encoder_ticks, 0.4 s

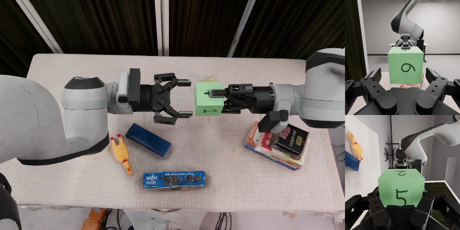R joints -24 15 10 -132 74 85 79, 468 -109 267, -3 100 -4, 1 4 100, 64. L joints -2 13 -5 -137 -97 97 105, 472 -46 264, 6 -100 -1, -100 -6 0, 85. Camera 180 2 852, 38 -1 -93, 4 -100 2
1780,2216,2158,551,2891,3014,2943,64,2027,2191,1995,492,940,3148,3240,85

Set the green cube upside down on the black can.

1767,2140,2114,561,2764,3063,3044,24,2091,2183,2047,475,1032,3065,3245,85
